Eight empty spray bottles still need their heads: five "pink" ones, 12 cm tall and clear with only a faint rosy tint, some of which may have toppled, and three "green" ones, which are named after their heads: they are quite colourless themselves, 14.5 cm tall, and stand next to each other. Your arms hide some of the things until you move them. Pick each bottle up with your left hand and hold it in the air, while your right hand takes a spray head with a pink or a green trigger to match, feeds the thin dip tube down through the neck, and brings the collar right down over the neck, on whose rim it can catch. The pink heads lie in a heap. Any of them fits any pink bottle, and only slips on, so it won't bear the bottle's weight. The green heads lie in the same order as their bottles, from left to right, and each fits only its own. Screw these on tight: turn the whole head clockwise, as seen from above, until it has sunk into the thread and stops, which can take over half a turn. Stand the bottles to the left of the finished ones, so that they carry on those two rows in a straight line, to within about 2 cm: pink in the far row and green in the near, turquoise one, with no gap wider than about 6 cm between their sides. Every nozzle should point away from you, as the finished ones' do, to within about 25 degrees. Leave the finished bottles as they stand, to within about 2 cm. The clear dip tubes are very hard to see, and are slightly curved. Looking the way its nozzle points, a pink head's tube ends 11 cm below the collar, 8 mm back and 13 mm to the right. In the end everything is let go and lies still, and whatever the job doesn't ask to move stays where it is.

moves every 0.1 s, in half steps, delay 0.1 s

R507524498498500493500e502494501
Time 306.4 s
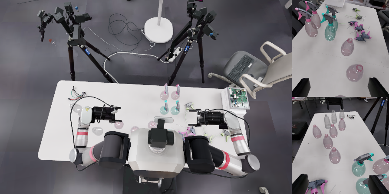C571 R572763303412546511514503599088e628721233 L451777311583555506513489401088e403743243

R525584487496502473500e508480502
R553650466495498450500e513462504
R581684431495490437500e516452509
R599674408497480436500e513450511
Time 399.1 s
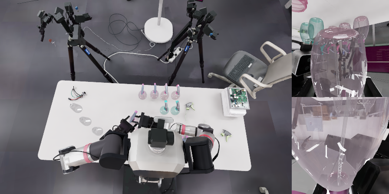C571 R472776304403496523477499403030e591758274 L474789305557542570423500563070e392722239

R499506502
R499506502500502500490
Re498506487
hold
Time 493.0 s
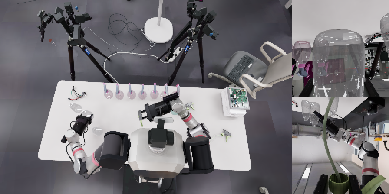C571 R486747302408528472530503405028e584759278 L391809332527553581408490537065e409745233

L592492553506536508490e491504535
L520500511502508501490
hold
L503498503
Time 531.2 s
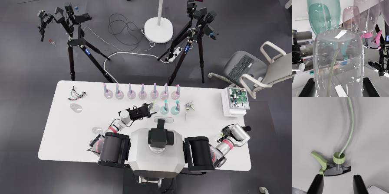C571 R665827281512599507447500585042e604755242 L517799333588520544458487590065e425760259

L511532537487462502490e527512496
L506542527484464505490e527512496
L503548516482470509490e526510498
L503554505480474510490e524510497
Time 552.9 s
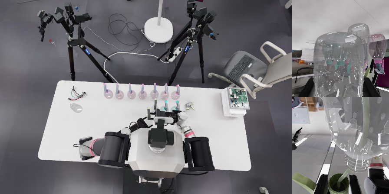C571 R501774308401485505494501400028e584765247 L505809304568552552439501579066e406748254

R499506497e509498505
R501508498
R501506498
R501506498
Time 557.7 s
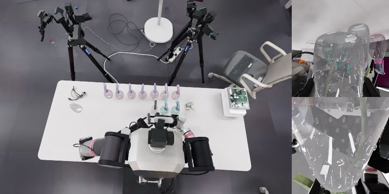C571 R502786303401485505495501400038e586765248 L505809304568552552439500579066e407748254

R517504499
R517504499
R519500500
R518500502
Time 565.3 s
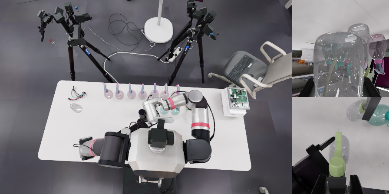C571 R504778303500600499600500509032e566709317 L505809304568552552439500579066e407748254

R500502500500500500492
R500502500500500500491
R500502500500500500495
hold
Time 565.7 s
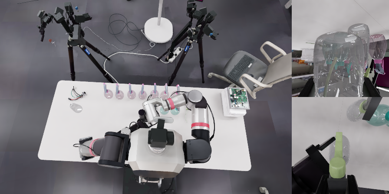C571 R504778303500600499600500510021e566709317 L505809304568552552439500579066e407748254

hold
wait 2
R500500500500462500500
R500500500500426500500
R500498500500416500500
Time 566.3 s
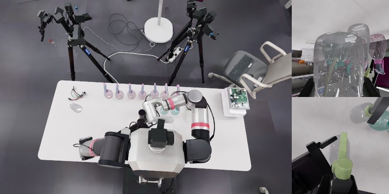C571 R504779303500600499593500537021e565708317 L505809304568552552439500579066e407748254

R500498500500416500500
R502498501500416500500
R502500501500416500500
R502500501500416500500
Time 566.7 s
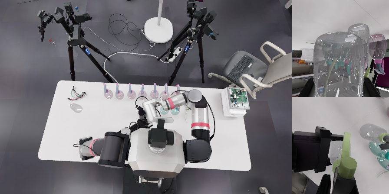C571 R503779303500600500552500586021e565706317 L505809304568552552439500579066e407748254

R502498501501416498500
R502498501501500498500
R500500500500584500500
R500500500500606500500
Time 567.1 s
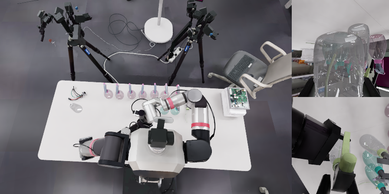C571 R504779303501600500551500586021e565706318 L505809304568552552439500579066e407748254

R500498500500606500500
R500498500500606500500
R500500500500606500500
R500500500500558500500
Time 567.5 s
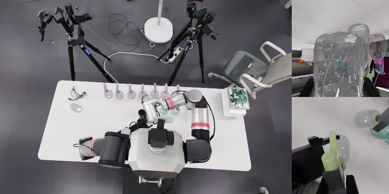C571 R504779303501600499597500522021e565708317 L505809304568552552439500579066e407748254

R500498500500512500500
hold
hold
R500500500500548500500
R500500500500594500500
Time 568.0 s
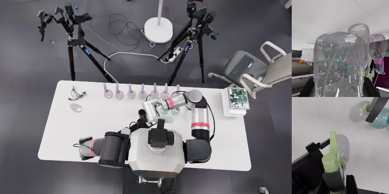C571 R504779303500600499600500502021e566709317 L505809304568552552439500579066e407748254

R500500500500560500500
R500500500500512500500
hold
hold
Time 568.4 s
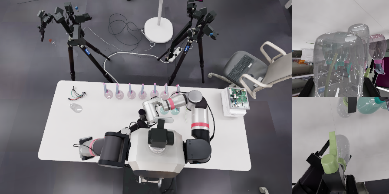C571 R504779303500600499597500477021e566711317 L505809304568552552439500579066e407748254

R500500500500548500500
R500500500500594500500
R501500498500560500500
R500498500500514500495
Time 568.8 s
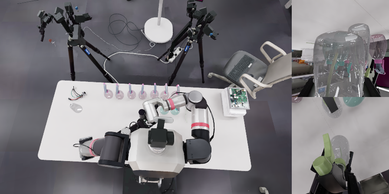C571 R504779303500600499580499440025e566712317 L505809304568552552439501579066e406748254

R498498499500500500495
R498500499499500502495
R498500499499500502518
R498498499500500500518
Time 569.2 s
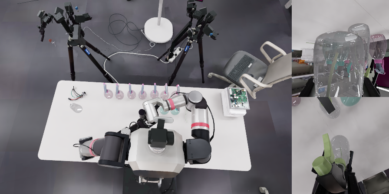C571 R504779303499600499580500440030e566712317 L505809304568552552439501579065e406748254

R500498500500500500512
hold
hold
hold
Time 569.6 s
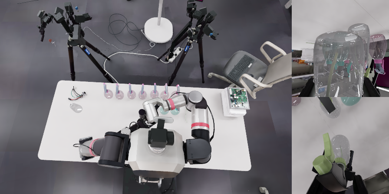C571 R503778303499600499580500440042e566712317 L505809304568552552439501579065e406748254

hold
R500490500
R500480500
R502474501
R502474501
R499474502
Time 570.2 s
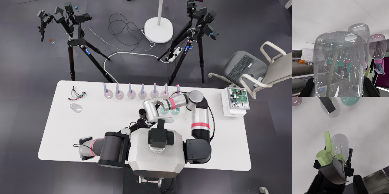C571 R504774303499600499580500440042e566709317 L505809304568552552439501579065e406748254

R499474502e497466503
R501474503e499462504
R501474503
R500484500
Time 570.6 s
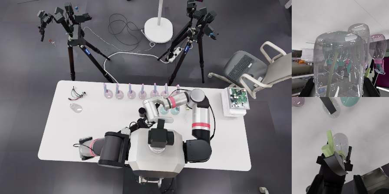C571 R503769303499600499580500440042e566704318 L505809304568552552439501579065e406748254

R502494501
hold
hold
hold
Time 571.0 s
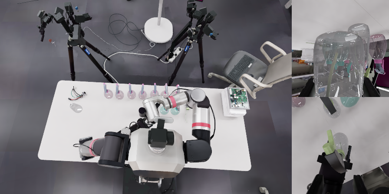C571 R504768303499600499580500440042e569704317 L505809304568552552439501579065e406748254

hold
R500496515501510503500e511504499
R504486554500536513500e543514497
R522476610500568525500e586526488
R559470657503596530500e620534473
R615472684505612529500e634534455
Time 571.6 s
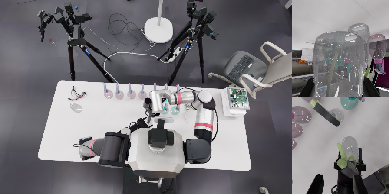C571 R509763323485599504545510411042e582707314 L505809304568552552439501579065e406748254

R674476686507620523500e640528438
R716480664510618516500e629516426
R727480623512602508500e608504425
R697480580511580504500e580496435
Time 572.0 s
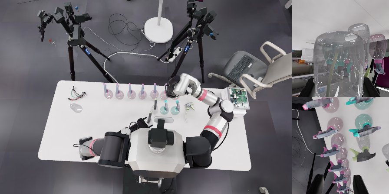C571 R550758357484595525464518409042e606711303 L505809304568552552439501579065e406748254

R628486541508548501500e547494458
R550496514502518501500e518498485
R508500502
hold
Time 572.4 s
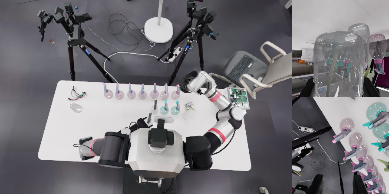C571 R566757362490595531445521419042e614711296 L505809304568552552439501579065e406748254

hold
hold
R504516506499508502500e498512499
R520558515493530508500e493538496
R545616517484558516500e485574487
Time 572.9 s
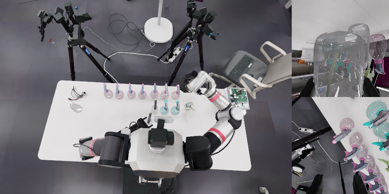C571 R567761364490595531437518424042e613716295 L505809304568552552439501579065e406748254

R571672500476580517500e479602472
R589714465470592514500e476614457
R596732422464594507500e472612443
R591720386464586501500e470598436
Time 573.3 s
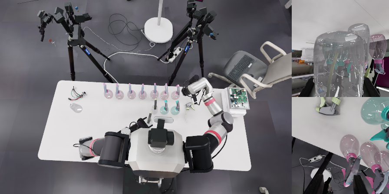C571 R584802358496599515403500476042e608734288 L505809304568552552439501579065e406748254

R573678378470570497500e475576441
R543612411478542495500e483546461
R516544463492516499500e492518485
R501506496
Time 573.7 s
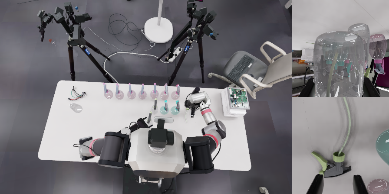C571 R594827340501600500401501510042e605746280 L505809304568552552439501579065e406748254

hold
hold
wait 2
L497508516499498502490e504504508
L487528553501488503490e516516516
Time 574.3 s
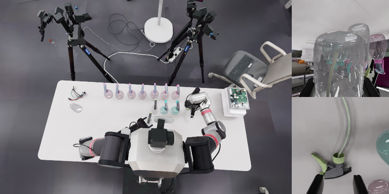C571 R594827340500600501401500510042e604746279 L505809305567552552438501579065e408749255

L473548596504476501490e531528522
L463556623502470501490e541534528
L460552626502468501490e545532529
L464540606500470500490e540528525
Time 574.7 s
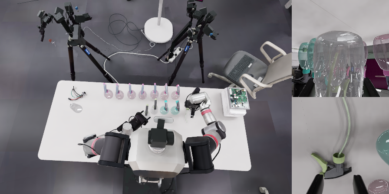C571 R594827341500600501401500510042e605746279 L498820328555552565424500564065e413753259

L477526566500480500490e526516517
L491510529501492498490e512506508
L498502506
hold
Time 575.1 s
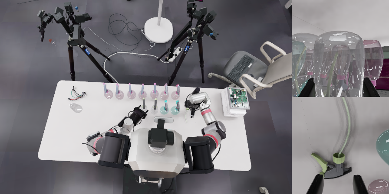C571 R594827341500600501401500510042e605746279 L494823336550551570418500558065e418756261

hold
hold
L500510500
L500520500
L499524497
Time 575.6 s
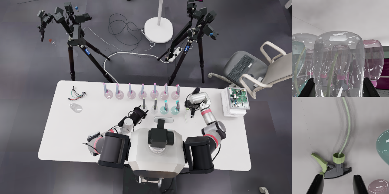C571 R594827341500600501401500510042e605746279 L495825337550551570419500558065e419757261

L499520497
L499516497
L499514497
L499508497
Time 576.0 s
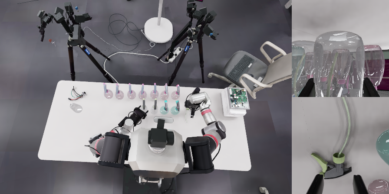C571 R594827341500600501401500510042e605746279 L495828336550551570419500558065e421759259

hold
L500502500498500499521
L500502500498500499521
L500500500500500500518
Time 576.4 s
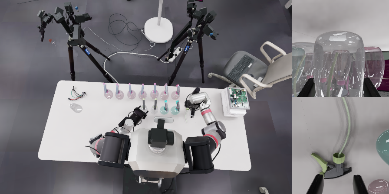C571 R594827341500600501401500510042e605746279 L495828336550551570418501558082e422759258

L498500499
hold
hold
hold
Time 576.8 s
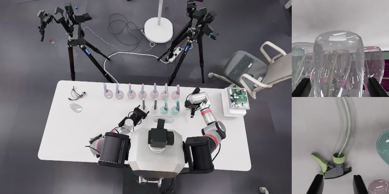C571 R594827341500600501401500510042e605746279 L495828337550551570418500558085e421759258

L496496492
L490490484
L487486481
L489486482
L490484484
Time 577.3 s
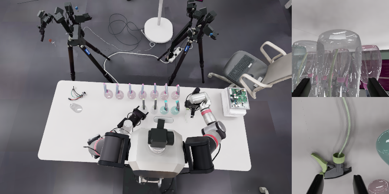C571 R594827341500600501401500510042e605746279 L492826333550551570418501558085e418757257

L490484484
L490482486
L490482484
L490482484
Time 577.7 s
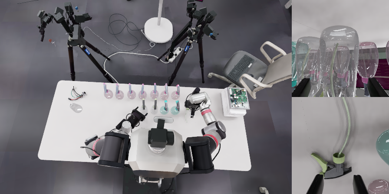C571 R594827341500600501401500510042e605746279 L490822331550551570418501558085e415754255

L490484484
L488482486
L490482486
L495490490
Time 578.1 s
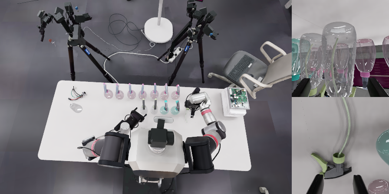C571 R594827341500600501401500510042e605746279 L488819328550551570418501558085e411752254

L499498496
hold
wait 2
L475504494499496508500e491492495
L432514484500490521500e476478482
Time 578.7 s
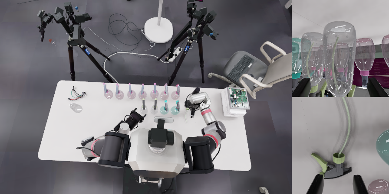C571 R594827341500600501401500510042e605746279 L486819327548552570418499557085e410750253

L422516481500488521500e475476479
L457508488499494510500e487486488
L490500499
hold
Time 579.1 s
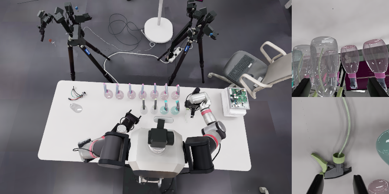C571 R594827341500600501401500510042e605746279 L477821325539557572416491553085e407748251

hold
hold
L482504511499494502500e500500500
L433514537497476503500e500500500
L365524568496452505500e498498499
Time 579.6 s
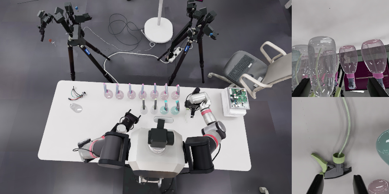C571 R594827341500600501401500510042e605746279 L471822328534558574412491547085e407747250

L301526585496432505500e499498497
L249518583499416504500e497496497
L212504561502404501500e497496497
L196488525506398500500e496494494
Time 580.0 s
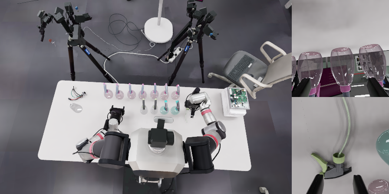C571 R594827341500600501401500510042e605746279 L421826344486559579401490490085e406747250

L205476483511400497500e496494494
L232470452514406496500e496494494
L276470432514418496500e496496494
L339474434512436495500e497496495
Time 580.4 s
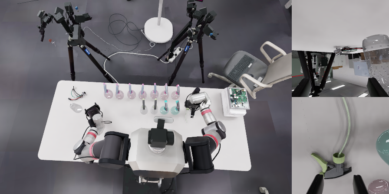C571 R594827341500600501401500510042e605746279 L365820337440554558429497430085e405746249

L408484452507462498500e499498496
L466494481504484499500e501500498
L496502494
hold
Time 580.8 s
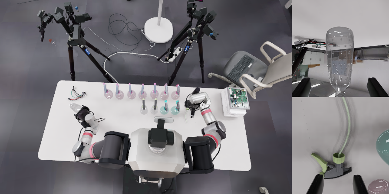C571 R594827341500600501401500510042e604746279 L353818331431553549442500418085e405745249

hold
hold
R500510500 L494506506
R501520498 L486512512
R499524497501498498500 L482512515
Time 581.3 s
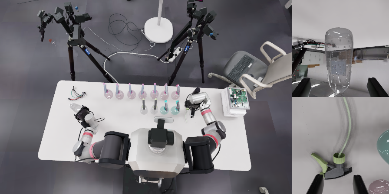C571 R595828340500600501401500511042e604747279 L352819331431553549442500418085e405746250

R498522499 L483512513
R498522499 L483514513
R500524500502498501500 L483514513
R500524500 L484514516
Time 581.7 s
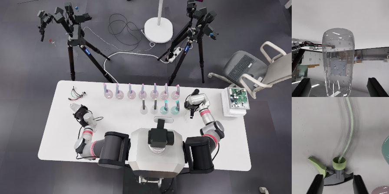C571 R594833341501600502400500509042e602748280 L348822334431553549442500418085e406747255

R499524497 L484512516
R499524497 L484512516
R498522499 L482514515
R500522500 L482514515
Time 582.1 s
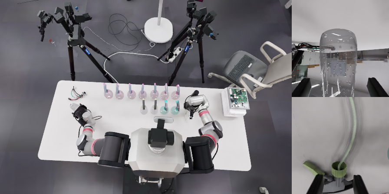C571 R595838340501600502400500509042e600749280 L344824337431553549442500418085e408749261

R497522501 L484514516
R497522501 L485512514
R497522501 L485512514
R500520500 L485512514
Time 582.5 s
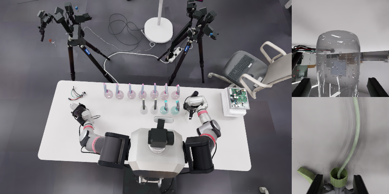C571 R595842340501600502400500509042e597750282 L340827339431553549442500418085e411750269

R498518499 L487512515
R498510499 L495506509
L501500504
R499500502502498501460 L502500501500500500460
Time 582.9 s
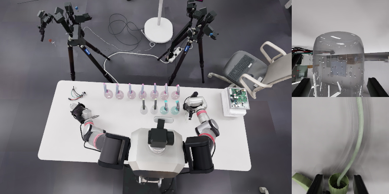C571 R595844340501600502400500509042e596750283 L339829341431553549442500418085e414750276

R499500502502498501460 L499500497500500500460
R500500500500500500472 L501500498500500500460
R500500500500500500474 L500500500500500500460
R500500500500500500474 L498500499500500500460
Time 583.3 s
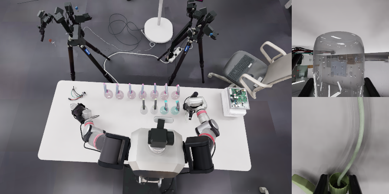C571 R595844340500600503400500508028e596750283 L339829341431553549442500418066e414750275

R500500500500500500474 L500500500500500500460
R500488500 L502490501
R500478500 L500478500
R502472501 L495470496
